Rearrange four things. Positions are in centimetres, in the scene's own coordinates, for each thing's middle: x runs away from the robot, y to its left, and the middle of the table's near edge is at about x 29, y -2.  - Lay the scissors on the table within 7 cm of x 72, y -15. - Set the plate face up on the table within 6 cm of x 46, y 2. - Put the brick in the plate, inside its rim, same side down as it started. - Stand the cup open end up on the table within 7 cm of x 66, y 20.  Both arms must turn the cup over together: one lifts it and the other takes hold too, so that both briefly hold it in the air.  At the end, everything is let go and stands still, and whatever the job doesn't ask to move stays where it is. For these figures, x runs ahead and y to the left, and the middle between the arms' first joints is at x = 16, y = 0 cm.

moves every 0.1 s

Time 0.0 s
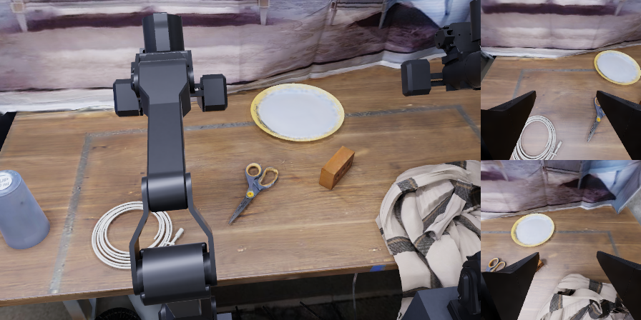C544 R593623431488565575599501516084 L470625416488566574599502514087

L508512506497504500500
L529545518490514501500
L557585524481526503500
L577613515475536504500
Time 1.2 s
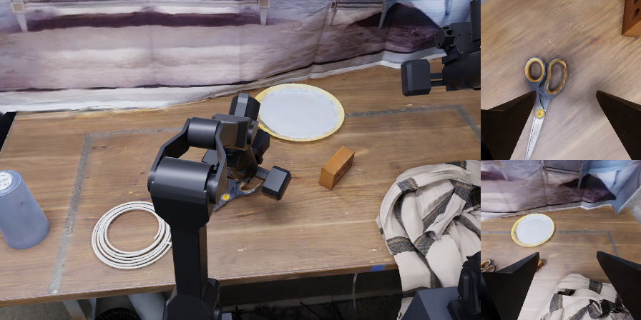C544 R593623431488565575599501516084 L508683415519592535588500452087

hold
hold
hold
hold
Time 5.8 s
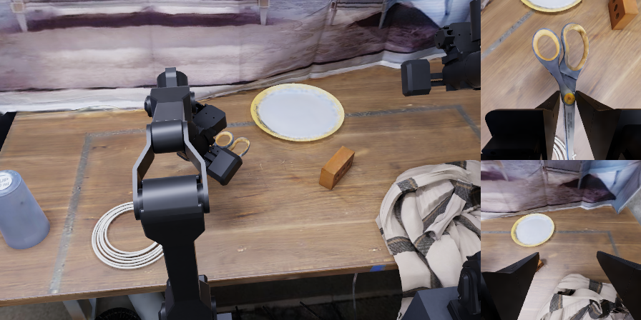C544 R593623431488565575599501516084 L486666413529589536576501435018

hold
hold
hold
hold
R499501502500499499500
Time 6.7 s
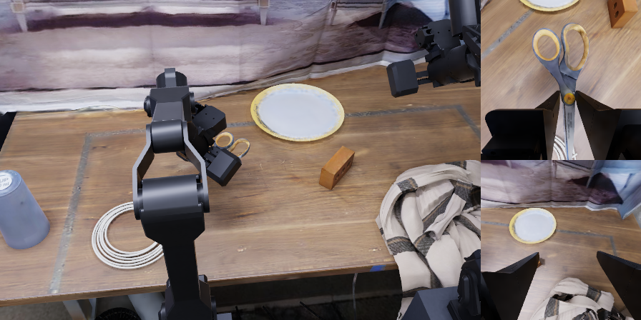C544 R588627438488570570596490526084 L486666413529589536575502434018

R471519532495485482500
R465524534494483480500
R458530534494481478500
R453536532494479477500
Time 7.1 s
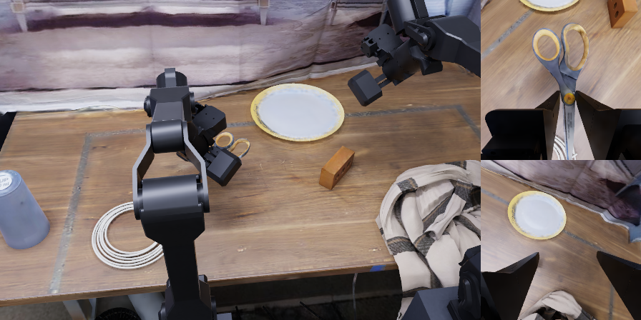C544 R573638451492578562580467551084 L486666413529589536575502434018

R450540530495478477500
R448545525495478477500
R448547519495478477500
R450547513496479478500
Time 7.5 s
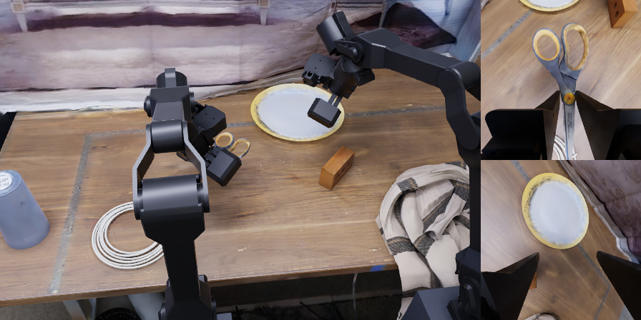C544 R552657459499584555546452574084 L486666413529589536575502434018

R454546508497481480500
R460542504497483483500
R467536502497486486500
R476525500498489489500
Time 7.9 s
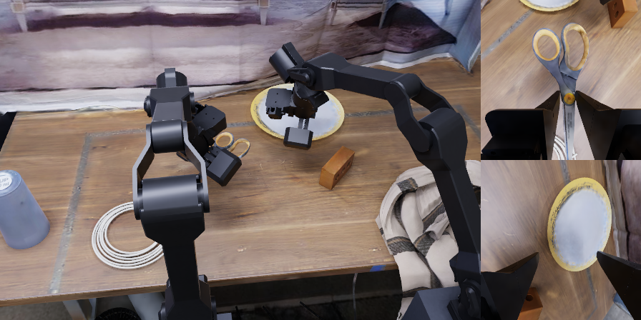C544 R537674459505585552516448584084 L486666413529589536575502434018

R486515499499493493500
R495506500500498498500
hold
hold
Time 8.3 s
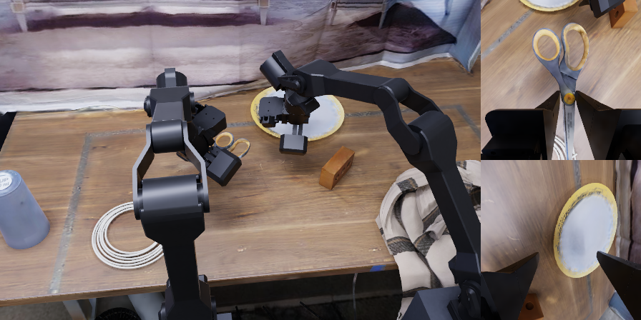C544 R535677459507585552510448585084 L486666413529589536575502434018

hold
hold
hold
R502505501500500500460
R503511502500500500460
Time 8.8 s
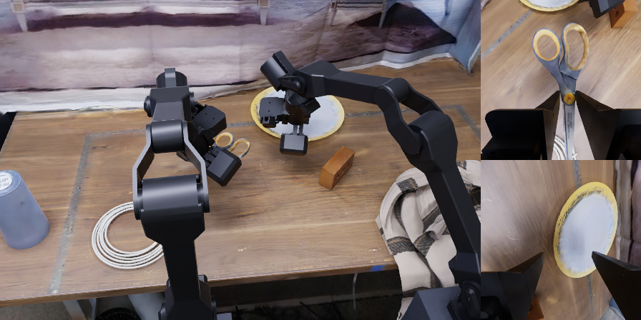C544 R535677459507585552511448585069 L486666413529589536575502434018

R503514502500500500460
R502515502500500500481
R503515502
R503515501
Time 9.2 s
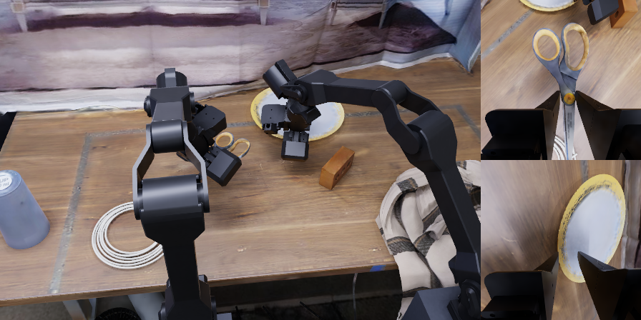C544 R536683460507585552511448584027 L486666413529589536575502434018

R502516501
R500516502
R499513501
R500506506
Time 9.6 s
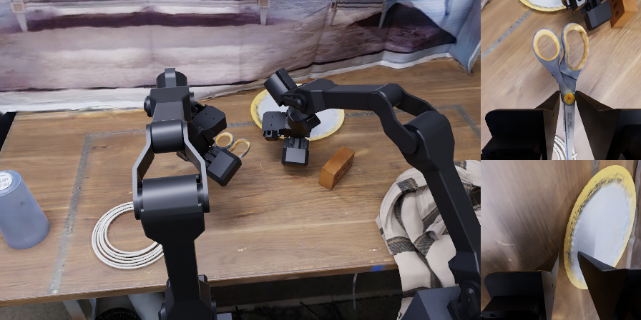C544 R537688461507585552511448584027 L486666413529589536575502434018

R501502512
R502500510
R501501504500500499473
R499501500500499499473
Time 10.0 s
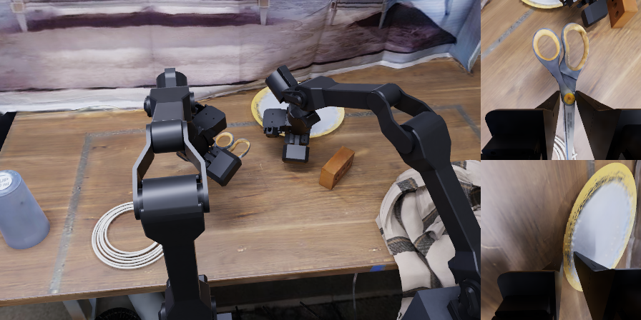C544 R537689464507585552511447584010 L486666413529589536575502434018

R500501500500499500486
hold
hold
hold
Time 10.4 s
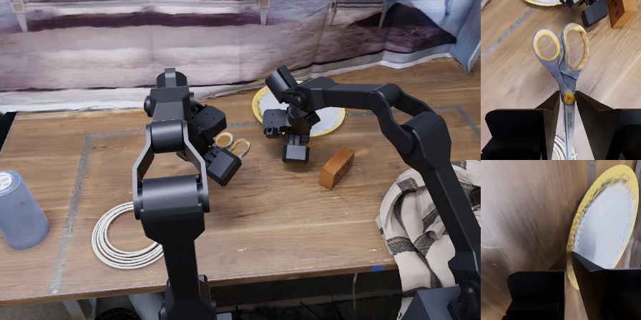C544 R537689464507585552510447584005 L486666413529589536575502434018

R500487499505495500496
R499473500512491501496
R499466501515488501496
R499467501515488500497
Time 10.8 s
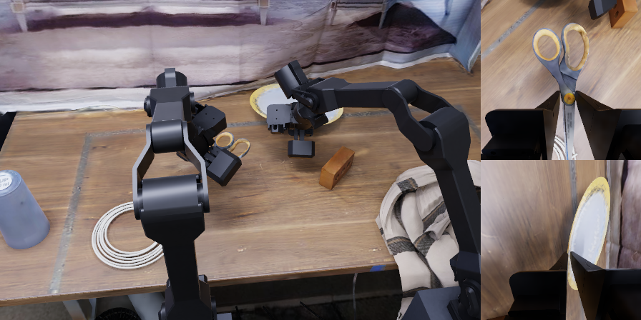C544 R537679465498576565501435576003 L486666413529589536575502434018

R499470500515488500498
R499470500515488501499
R500472500515488501499
R499474500515488500500
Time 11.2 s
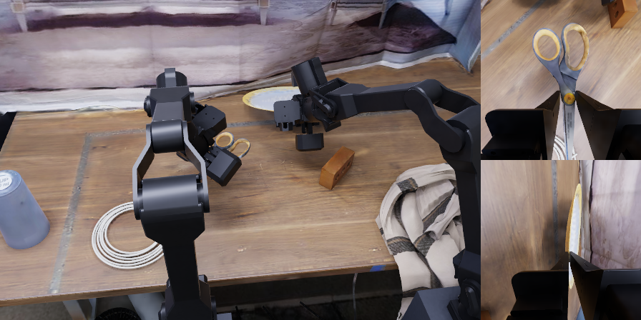C544 R537668465485562577490421561001 L486666413529589536575502434018

R499478500515488500500
R499480500515488501500
R511476489509492501500
R522471478503497500500
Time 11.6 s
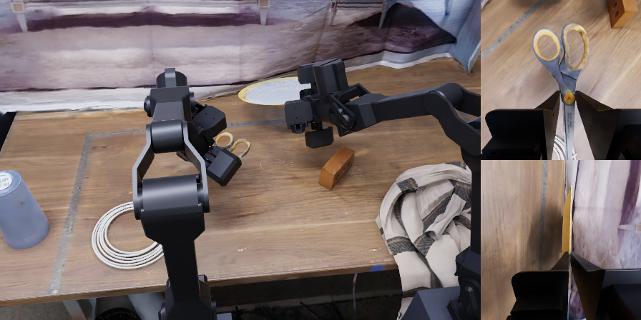C544 R539659462473549583484413546001 L486666413529589536575502434018

R516480484
R506493495
hold
hold
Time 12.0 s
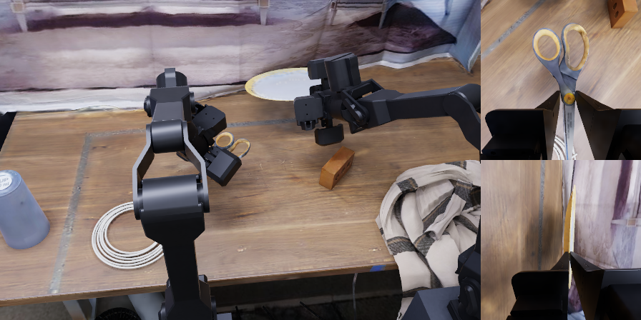C544 R542656460473549583484413547001 L486666413529589536575502434018

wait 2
R504496500
R518491500501503500500
R537484498501505500500
R555479494500507500500
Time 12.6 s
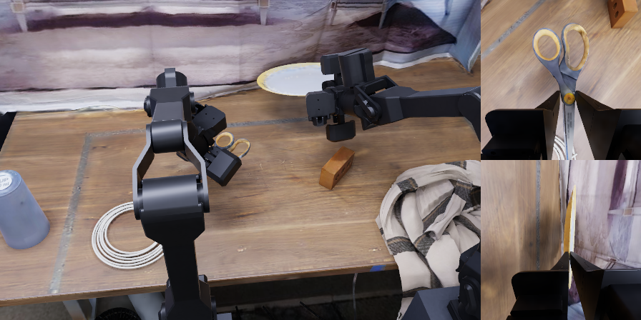C544 R552651459477548584487412546001 L486666413529589536575502434018

R567475489501509500500
R574474482501510500500
R577476474501511500500
R576479466501511500500
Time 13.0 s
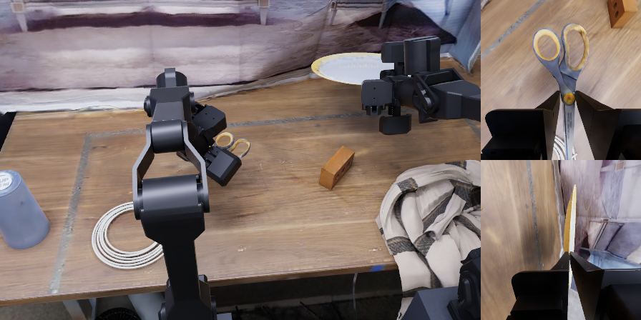C544 R582640452490547588494412547001 L486666413529589536575502434018

R571485460501511500500
R564489457501511500500
R554494457501511500500
R542498460501509500500
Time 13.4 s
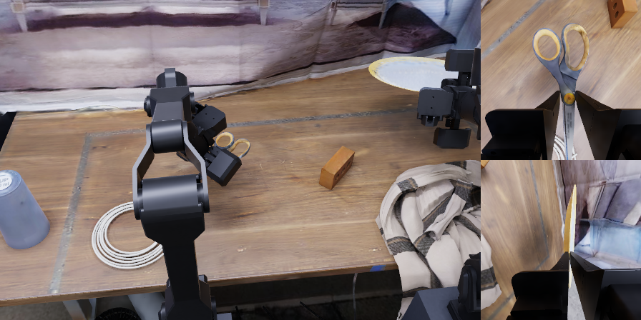C544 R607636436503545589502411545001 L486666413529589536575502434018

R533501466501508499500
R523502474501506499500
R512501484501503500500
R505500493
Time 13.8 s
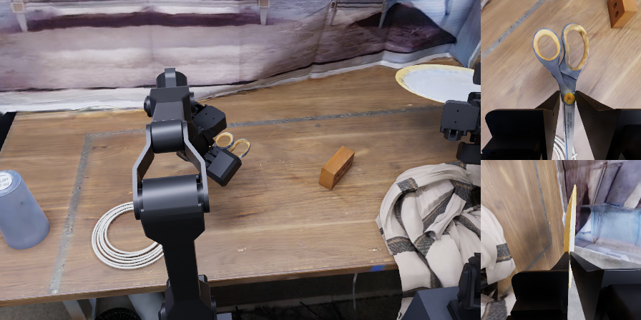C544 R616636427510544589504410544001 L486666413529589536575502434018

hold
hold
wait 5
L501499503
L503498512500498501490
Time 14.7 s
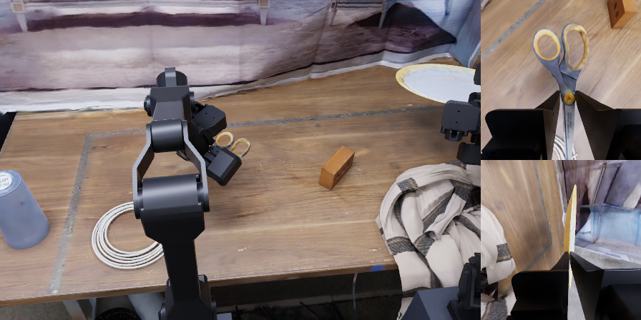C544 R616636427509544589505410544001 L486666414529589536575502434018

L507498525500496502490
L512497537501494502490
L518497547503492502490
L526498554504491502490
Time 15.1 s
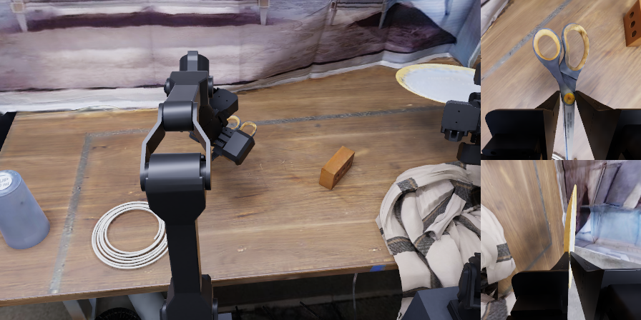C544 R616636427509544589505410544001 L492666430523589540581506441018

L534499560504490501490
L543500562506488500490
L552503561507487498490
L560506557508488496490
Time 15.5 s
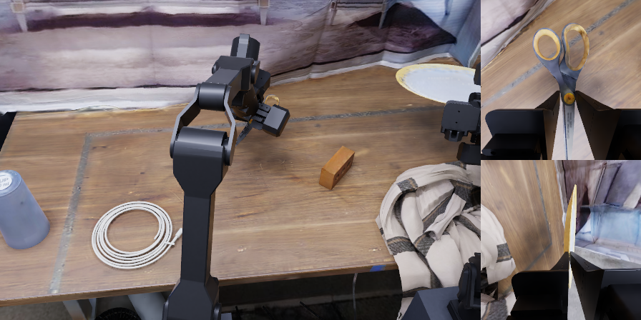C544 R616636427509544589505410544001 L511668454515585550589510456018

L565508551509488495490
L568509543509488493490
L568510534509488492490
L564511525508490491490
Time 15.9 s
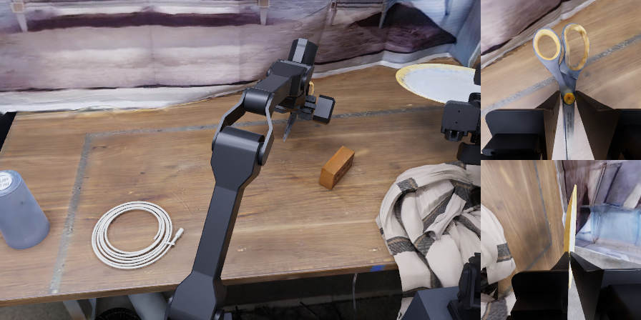C544 R616636426509544589505410544001 L538673470513577562596507471018

L558510517507491492490
L548509511506493493490
L536506507505495494490
L521504504503497496490
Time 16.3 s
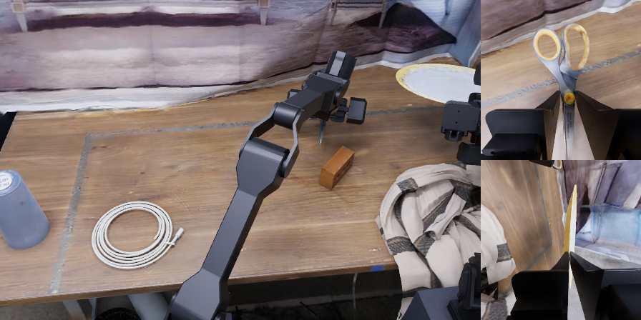C544 R616636426509544589505410544001 L556677475514571569598500480018

L507502501
hold
hold
hold
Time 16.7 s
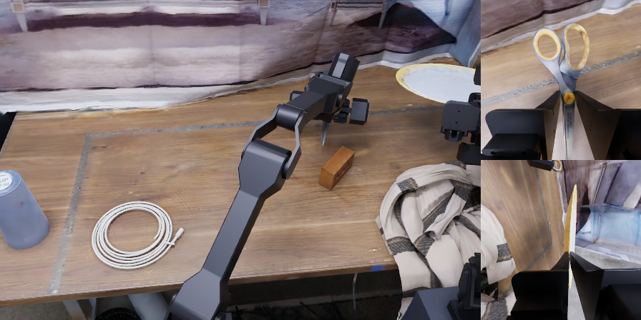C544 R616636426509544589505410544001 L556677475514571569598500481018

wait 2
L500506501
L500512501
L500511500
L501512500
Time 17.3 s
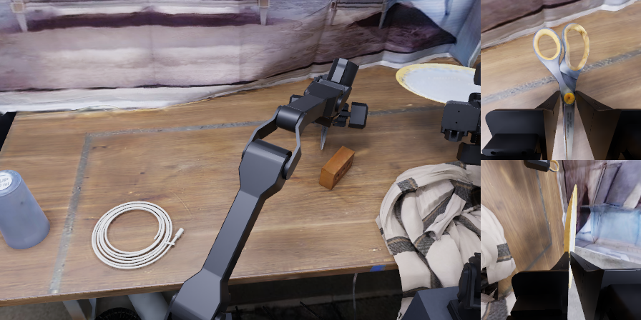C544 R616636426509544589505410544001 L556681475514571570598500481018

L500513501
L501511501
L500513500
L500514500
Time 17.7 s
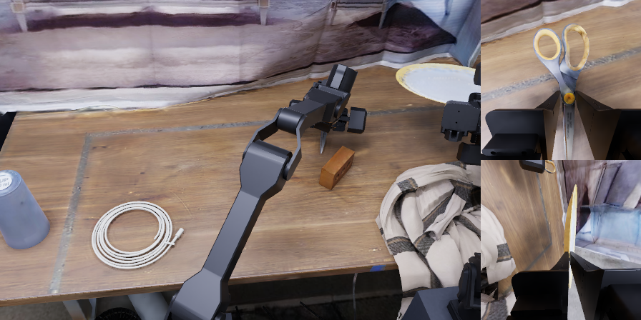C544 R616636426509544589505410544001 L556685475514570570598500481018

L500512500
L500514500
L500517499
L500514500
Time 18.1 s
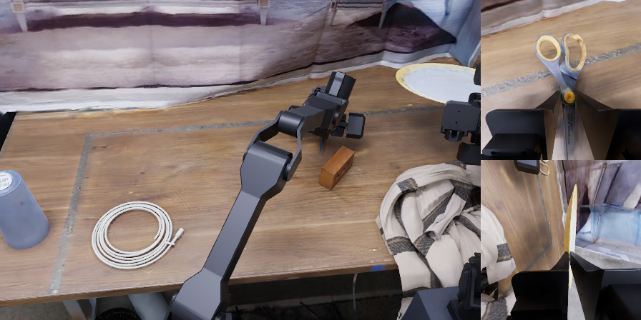C544 R616636426509544589505410544001 L556689475514570570598500481018

L500508499499500500519
L500503499500500500520
L500502500500500500518
hold
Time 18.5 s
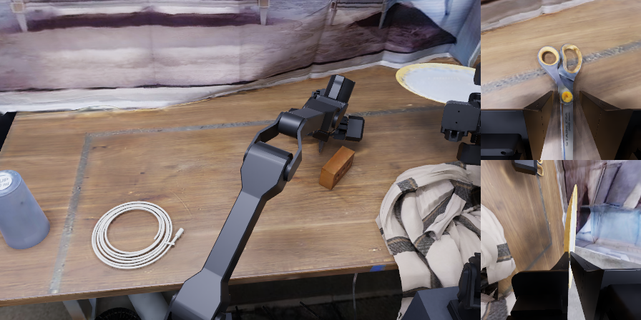C544 R616636426509544589505410544001 L556691475514570570598500481035

hold
hold
hold
hold
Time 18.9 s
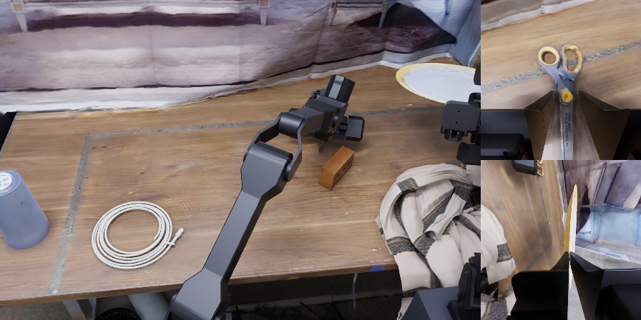C544 R616636426509544589505410544001 L556691475514570570598500481035

hold
L498485493500500500529
L497470487500500500529
L495464476495506503516
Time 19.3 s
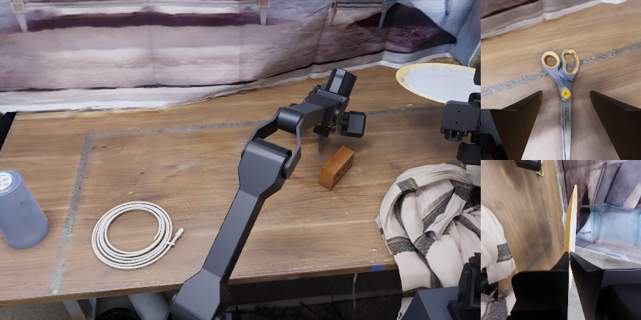C544 R616636426509544589505410544001 L556683472514571569598500480066

L494466467490511506500
L492471461487514507500
L493473459487514506500
L492473458487514506500
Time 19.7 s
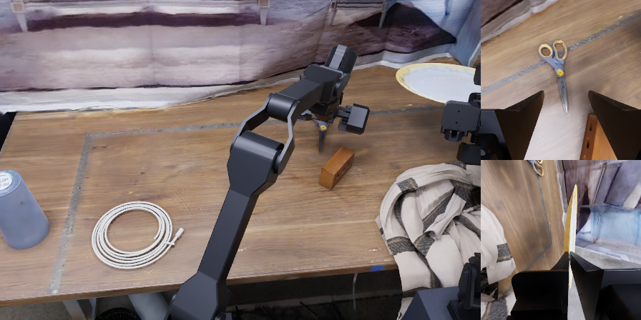C544 R616636426509544589505410544001 L553672459518581555594503465064

L492473458487515507500
L495484475492509504500
L498495492497503501500
hold
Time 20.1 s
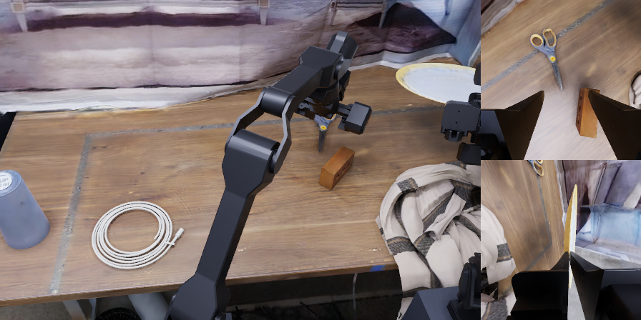C544 R616636426509544589505410544001 L552665448521588542588502452064

hold
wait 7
L511511484496504502500
L526529453488513506500
L529536443486516507500
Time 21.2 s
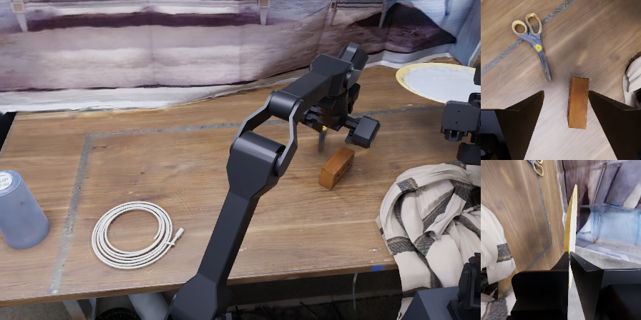C544 R616636426509544589505410544001 L555669441520591535585502447064

L516521467492509504500
L502504493
L498498502
hold
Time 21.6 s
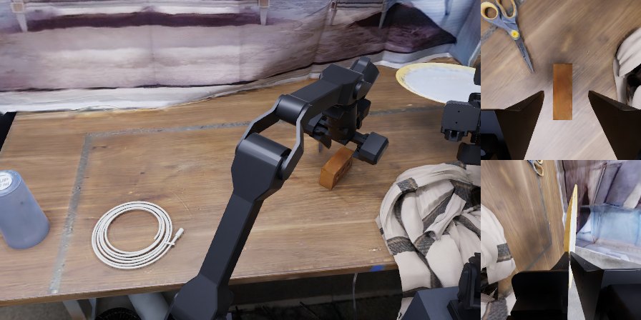C544 R616636426509544589505410544001 L560674432520594527580500440064

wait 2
L500506501
L498512503
L499514503
L498514504500501500500
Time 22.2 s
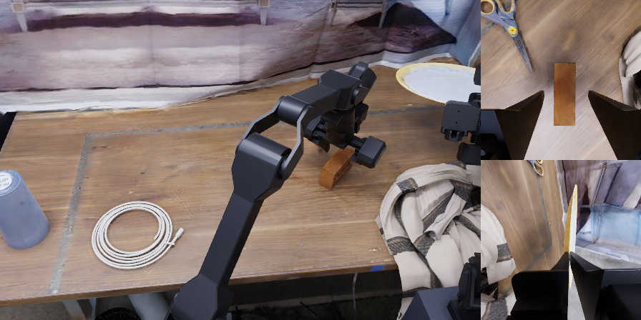C544 R616636426509544589505410544001 L559678433520594527580500440064

L499514502
L499514501
L500509500
L500509500
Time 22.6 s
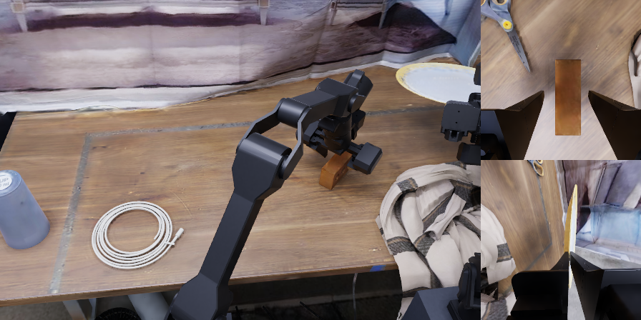C544 R616636426509544589505410544001 L559683434520594527579501439064

L500513500
L500510500
L500504500499500500460
L500500500499500500460
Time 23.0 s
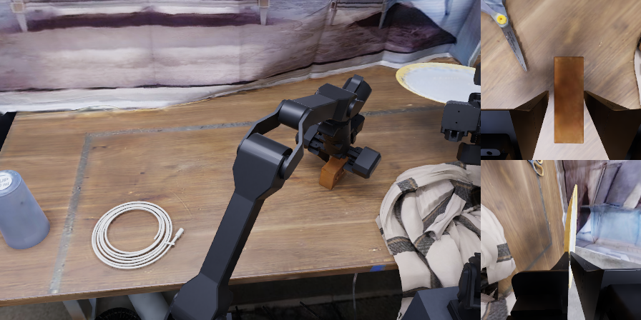C544 R616636426509544589505410544001 L559686434520594526579501439039

L501498500500500500460
L500500500500500500472
L500500500500500500478
L500500500500500500478
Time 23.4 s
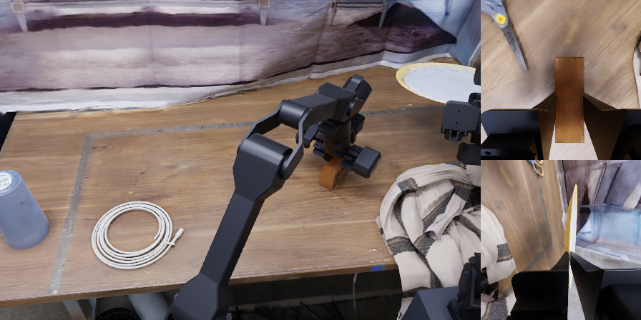C544 R616636426509544589505410544001 L559686434520594526579500439023

L500500500500500500478
L500485500
L499470499
L482465497
L465467495
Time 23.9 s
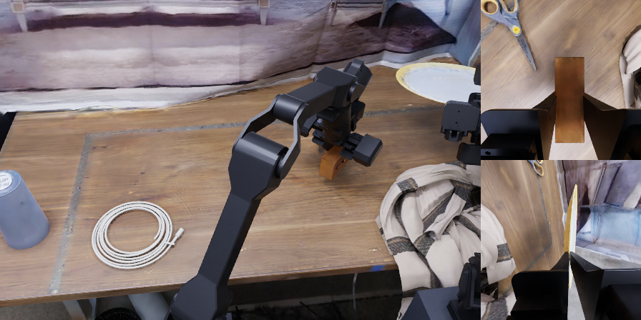C544 R616636426509544589505410544001 L557676433520594526579500439023

L473482497
L491495499
L502501499
hold
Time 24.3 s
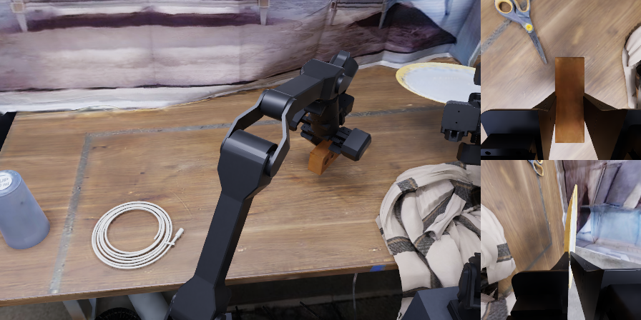C544 R616636426509544589505410544001 L550672433520594526579500439023

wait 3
L490499503500497500490
L464496508500491500490
L428492513500483500490
L399490512500476500490
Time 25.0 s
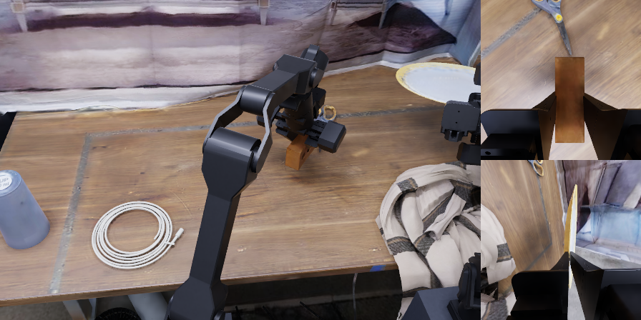C544 R616636426509544589505410544001 L531670436516594529588500453023

L383490502500471500490
L380493488500469500490
L387495475500470500490
L405498467500474500490
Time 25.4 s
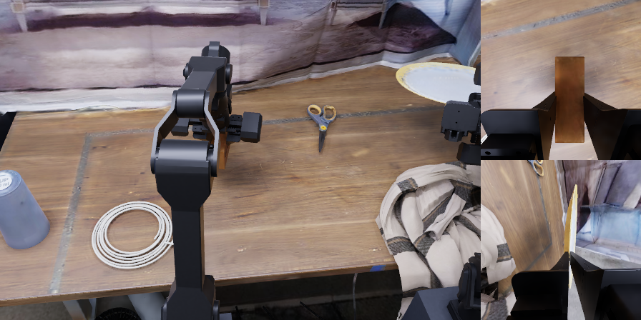C544 R616636426509544589505410544001 L485667430503594533600500493023

L430500467500479500490
L459500478500487500490
L484500491500495500490
L497500498
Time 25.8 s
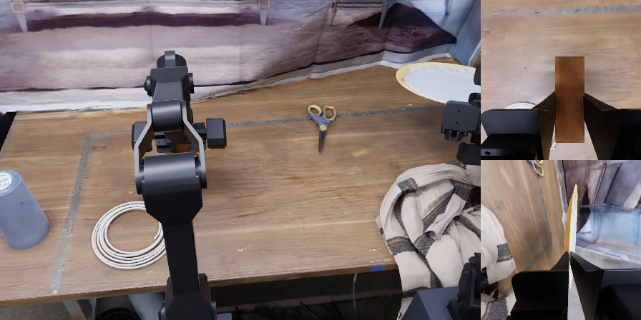C544 R616636426509544589505410544001 L470666422497595533600500509023

hold
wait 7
R497501500
R489504500500497500500
R477507500499493499500
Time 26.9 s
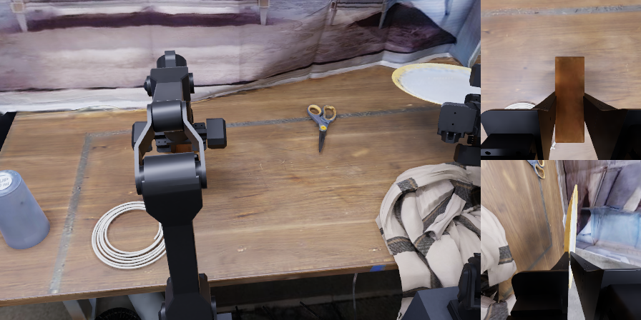C544 R613637426507544589503410544001 L470666422497594533600500509023

R466510498499491500500
R456513495500488500500
R450516491500486500500
R445518486500484500500
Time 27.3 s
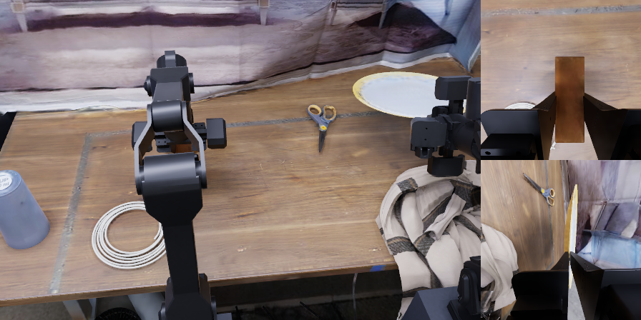C544 R594642423491545589494410544001 L470666422497594533600500509023

R443519480500483501500
R442520474500482501500
R443520469500481500500
R447520465501481500500
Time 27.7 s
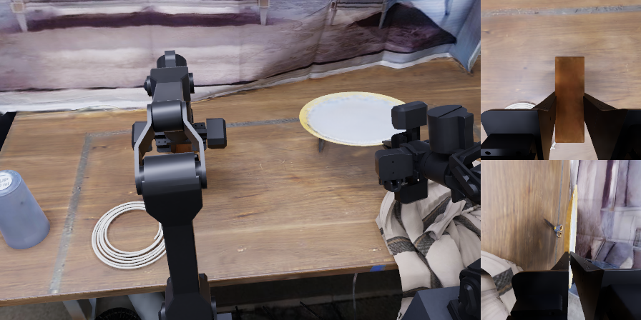C544 R571650412468544584483410541001 L470666422497594533600500509023

R453520463501482501500
R458519461500482501500
R464518461500483500500
R471516463501485500500
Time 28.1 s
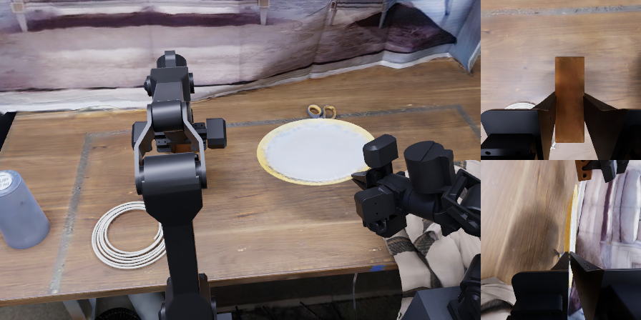C544 R556657396448544574474410535001 L470666422497594533600500509023

R477514467501487501500
R483511472500490501500
R488508479500492500500
R494504488500496500500
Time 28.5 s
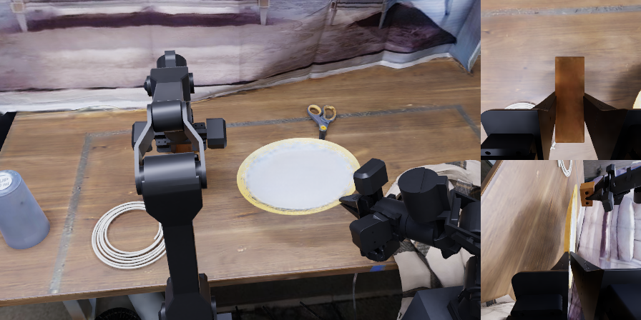C544 R550661386439543566470410531001 L470666422497594533600500509023

R498502496
hold
hold
hold
